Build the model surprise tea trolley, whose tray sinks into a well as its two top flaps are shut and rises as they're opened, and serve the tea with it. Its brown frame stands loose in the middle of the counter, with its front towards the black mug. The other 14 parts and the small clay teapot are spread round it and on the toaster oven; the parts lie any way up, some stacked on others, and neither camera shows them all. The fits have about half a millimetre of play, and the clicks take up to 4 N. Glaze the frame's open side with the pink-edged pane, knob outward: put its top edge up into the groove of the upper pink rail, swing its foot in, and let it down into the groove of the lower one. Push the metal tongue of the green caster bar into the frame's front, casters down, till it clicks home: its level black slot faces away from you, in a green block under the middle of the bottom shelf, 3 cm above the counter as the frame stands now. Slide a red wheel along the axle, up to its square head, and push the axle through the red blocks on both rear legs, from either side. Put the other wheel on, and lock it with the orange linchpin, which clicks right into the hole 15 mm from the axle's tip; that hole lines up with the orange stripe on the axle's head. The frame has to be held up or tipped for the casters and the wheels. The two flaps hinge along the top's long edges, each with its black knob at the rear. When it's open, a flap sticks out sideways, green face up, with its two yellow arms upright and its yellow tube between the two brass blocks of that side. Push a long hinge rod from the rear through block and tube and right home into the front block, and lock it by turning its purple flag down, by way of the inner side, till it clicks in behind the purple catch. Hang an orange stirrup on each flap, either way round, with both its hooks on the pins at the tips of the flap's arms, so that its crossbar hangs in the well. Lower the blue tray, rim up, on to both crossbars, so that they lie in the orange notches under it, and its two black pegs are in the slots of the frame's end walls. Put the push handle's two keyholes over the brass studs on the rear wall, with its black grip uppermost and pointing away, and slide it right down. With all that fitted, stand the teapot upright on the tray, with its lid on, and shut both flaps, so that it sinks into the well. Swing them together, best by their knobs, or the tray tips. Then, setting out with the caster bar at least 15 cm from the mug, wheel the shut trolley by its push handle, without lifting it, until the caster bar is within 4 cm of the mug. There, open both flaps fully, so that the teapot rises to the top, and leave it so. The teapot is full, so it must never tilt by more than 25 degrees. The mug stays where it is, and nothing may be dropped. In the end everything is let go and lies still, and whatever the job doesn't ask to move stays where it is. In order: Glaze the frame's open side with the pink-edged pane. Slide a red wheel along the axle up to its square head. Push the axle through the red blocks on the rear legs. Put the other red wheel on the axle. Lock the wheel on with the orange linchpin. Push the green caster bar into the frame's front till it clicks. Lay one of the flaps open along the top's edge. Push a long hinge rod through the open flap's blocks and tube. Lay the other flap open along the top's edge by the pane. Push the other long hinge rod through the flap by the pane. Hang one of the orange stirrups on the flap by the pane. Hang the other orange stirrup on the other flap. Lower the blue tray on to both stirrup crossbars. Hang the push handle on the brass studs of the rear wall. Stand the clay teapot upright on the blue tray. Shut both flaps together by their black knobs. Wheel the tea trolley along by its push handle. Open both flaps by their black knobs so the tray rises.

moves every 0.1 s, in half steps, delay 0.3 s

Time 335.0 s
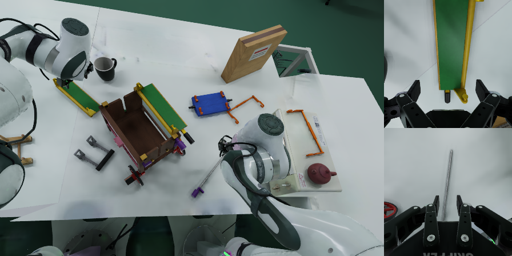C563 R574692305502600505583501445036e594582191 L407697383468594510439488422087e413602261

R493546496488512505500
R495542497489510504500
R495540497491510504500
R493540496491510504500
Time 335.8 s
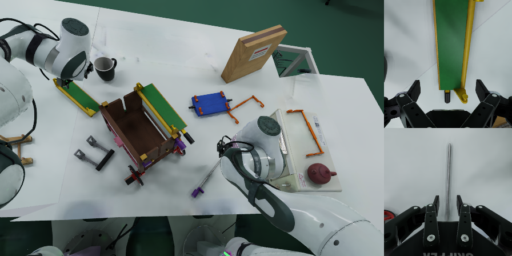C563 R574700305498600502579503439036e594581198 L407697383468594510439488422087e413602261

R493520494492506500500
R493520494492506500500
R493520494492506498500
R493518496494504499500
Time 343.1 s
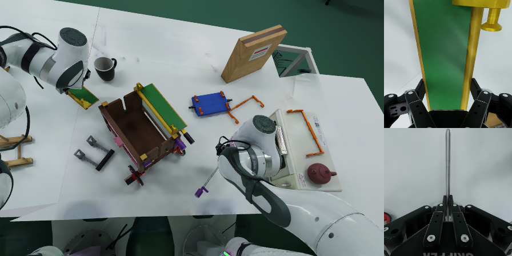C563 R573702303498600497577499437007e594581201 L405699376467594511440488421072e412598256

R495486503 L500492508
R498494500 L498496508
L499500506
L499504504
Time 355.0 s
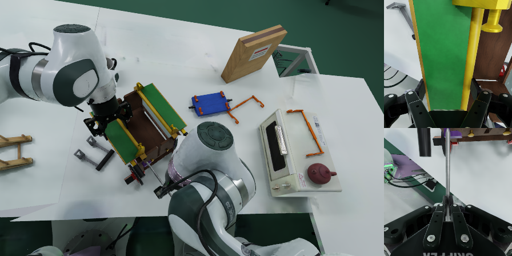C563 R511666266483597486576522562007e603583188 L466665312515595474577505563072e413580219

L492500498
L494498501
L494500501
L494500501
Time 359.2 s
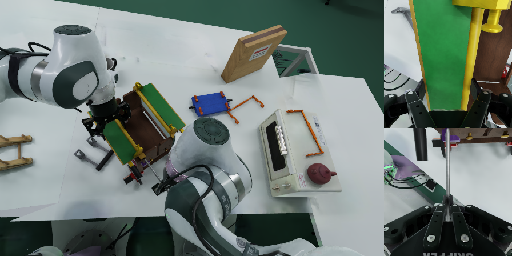C563 R509666268483597485576522561007e601582191 L464665311512596475578506562072e413580218

R476506523
R479506520
R480504516
R482504514 L504502499
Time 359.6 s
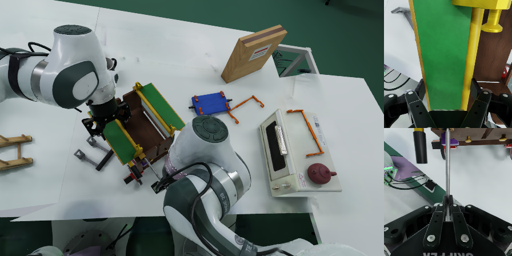C563 R508666270483598485576522561007e601582192 L464665312513596476578506562072e413580218

R482504514 L505502497
R482504514 L505502497
R482504514 L505502497
R484502515 L505502497
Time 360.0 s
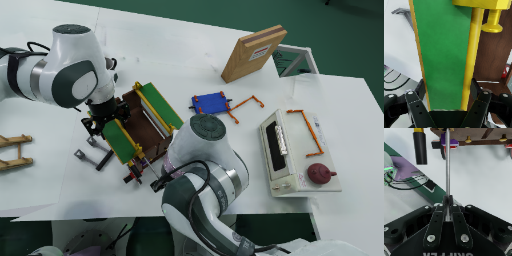C563 R508666270484598485576522561007e600582193 L464665312513596476578506562072e413580218

R489500514 L505502497
R494500509
hold
hold
R505498495
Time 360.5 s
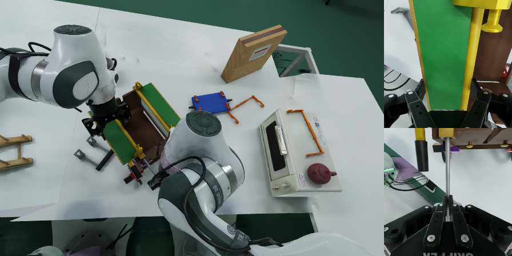C563 R506667272483597484576523561007e599581195 L464665312513596475578506562072e413580218

R505498495
R505498495
R505498495
R505498495
R505498495
R505498497
R505498497 L497498503
L497498503
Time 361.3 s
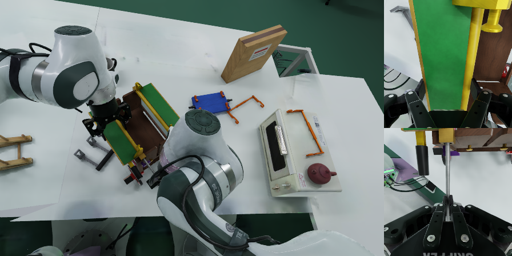C563 R506667272483597485576523561007e598581196 L465666311513596475578506562072e413580218

L497498503
L497498503
L497498503
L497498503
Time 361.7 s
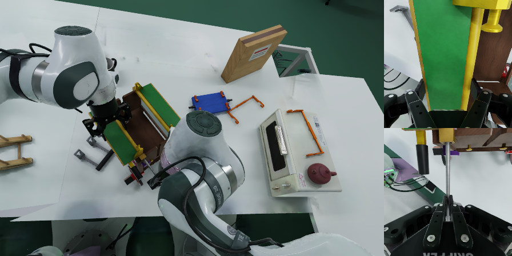C563 R506666272483597485576522561007e599581195 L465666311513596475578506562072e413580218

L497498503
hold
hold
hold
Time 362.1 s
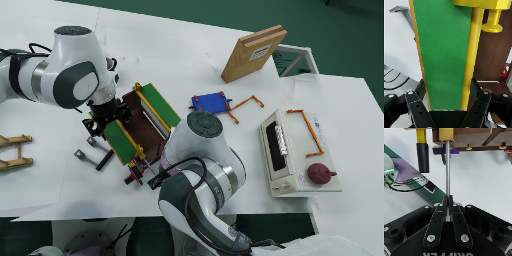C563 R506666272483597486576522561007e599582195 L465666311513596475578505562072e413580218

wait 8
R495502503 L497500497
R493502504 L497500495500498500490
R489502510 L497500495
R487502513 L497502495
R484502517 L497502495
R481502520 L499504494
R478502524 L501504494
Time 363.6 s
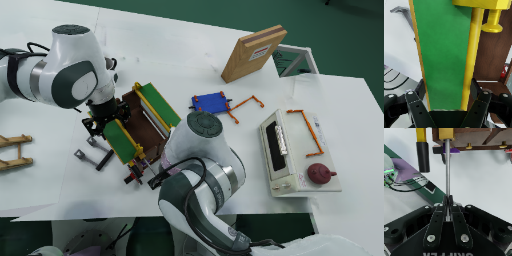C563 R506666272483597486576522561007e599581195 L464665312514596476577505563072e412580218

R475500527 L501502494
R472500532 L501502494
R471498536 L503500495
R468498540 L503498495
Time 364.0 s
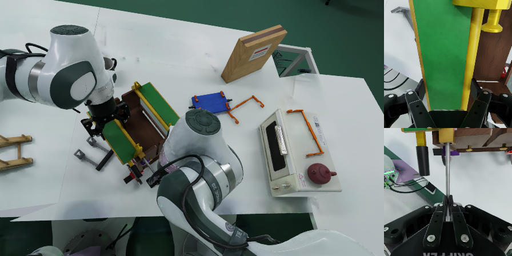C563 R504667273482597485576523561007e598581197 L464666312514596476577505564072e412580217

R465498543 L501498494
R465496543 L501498496
R466496539 L501500496
R469496536 L501500496
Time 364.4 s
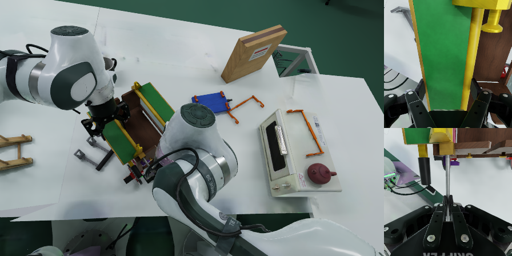C563 R501667277482597485575524561007e595581202 L464666311514596476577505564072e412580217

R475496529 L501500496
R477496527 L501500496
R478496525
R478496525
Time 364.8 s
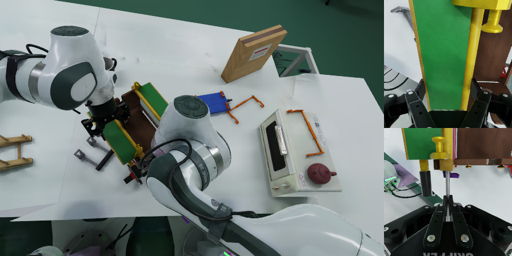C563 R499667281482597484575524561007e593581206 L464666311514596476577505564072e412580217

R478496525
R480496522
R484496517
R489496514
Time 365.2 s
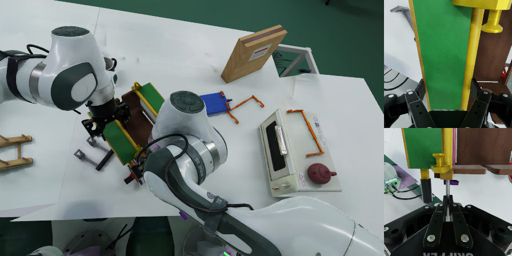C563 R497667283482597484575524561007e592581209 L464666311514596476577505563072e412580217

R489496512
R489496512
R491496510
R494496509
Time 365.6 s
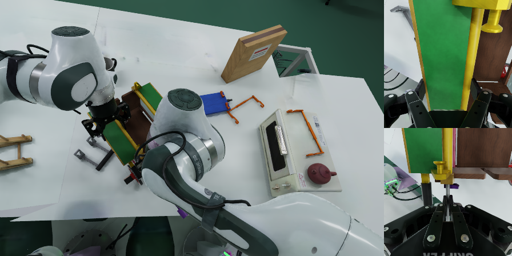C563 R496667284482597484575524561007e591581210 L464666311514596476577505563072e412580217

R497496505
hold
hold
R503498497
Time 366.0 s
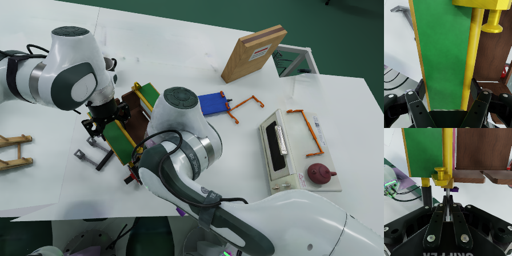C563 R494667285483597485576523562007e590581212 L464666311514596476577505563072e412580217

R503498497
R503498497
R503498497
R503498497
R503498497
R502498499
R502498499
R504498499
R504498499
R504498499
R502498499
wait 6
R502498500500498502533
R502498500500498502533
R502498500500498502533
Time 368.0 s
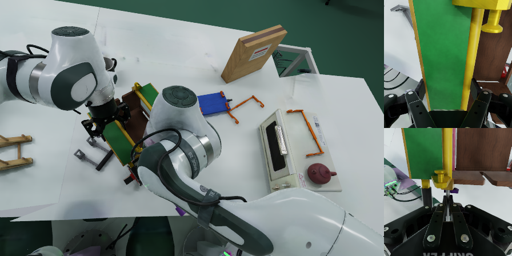C563 R494667285483597485576523561007e590581212 L464666311514596476577505563072e412580217

R499502496500498500521
R496510491498496500508 L501498504
R496514491 L501498504
R494514492 L501498504
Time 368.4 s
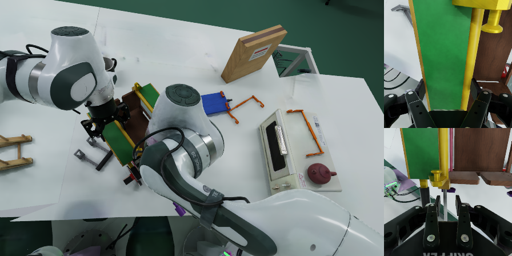C563 R495665286482597486576522561035e590581211 L464666310514596475578505563072e412580217

R493512494 L501498504
R492508498 L501498504
R494506501 L501498504
R495502503
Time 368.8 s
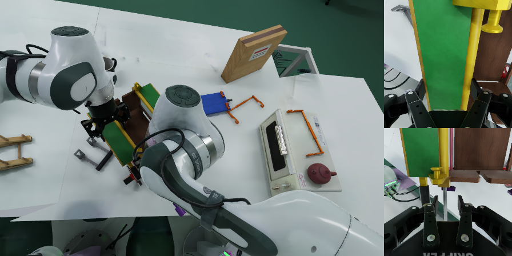C563 R496666285483597486576522561039e591581211 L464666310514596475578505563072e412580217

R495500503
R503460507
R512420511
R530424485506502493500
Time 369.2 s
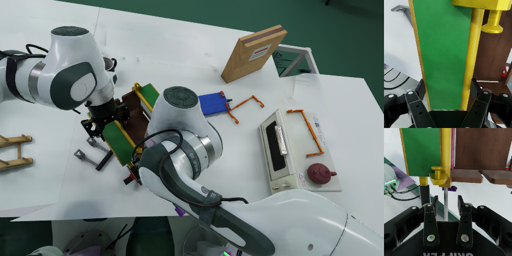C563 R495667285484597485575522562039e590581211 L464666311514596475578505563072e412580217

R549444458511502486500
R560472436517502481500
R568492422520504476500
R572502412522506475500
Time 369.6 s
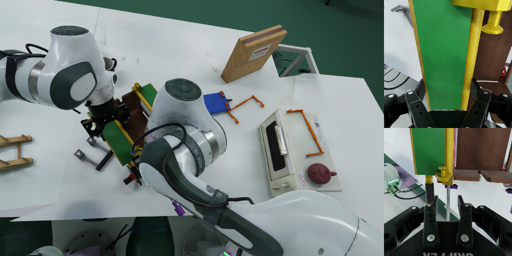C563 R496660285484598485575522563039e591581210 L464665311514596475578505563072e412580217

R576506415522508475500
R578506416524508475500
R580506416526510475500
R578506422526510475500
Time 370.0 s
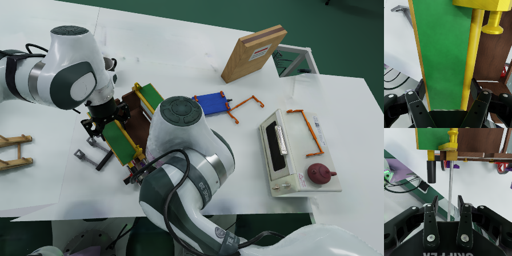C563 R503658273494600493575509566039e596581198 L464665311514596475578505563072e412580217

R579506420526510475500
R577504426526508477500
R571504433524508479500
R560502448521508482500
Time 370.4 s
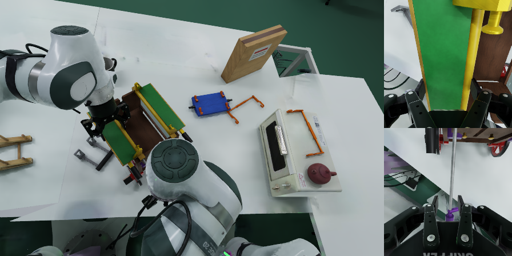C563 R510659262504600501575496566039e601583186 L464665311514596475578505563072e412580217

R548514470517508488500
R538524488512508493500
R533532500510508494500
R525532506507508496500
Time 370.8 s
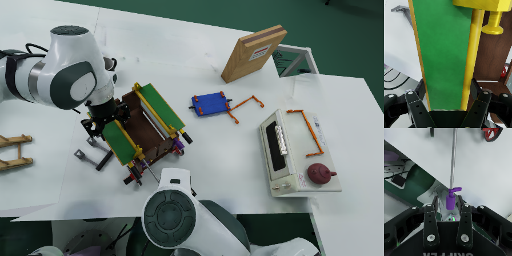C563 R517660252513599510574484565039e606587176 L464665311514596476578505563072e412580217

R517528506509508498500
R513524507509506498500
R511520505511506498500
R511518505511506498500
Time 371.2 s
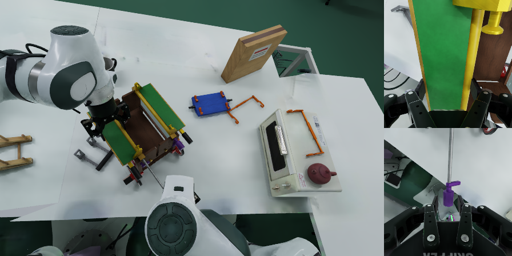C563 R521664251516598511574481564039e607589173 L464665311514596476578505563072e412580217

R511518505510506500500
R509512504510506500500
R507506506508506500500
R505502505508506500500
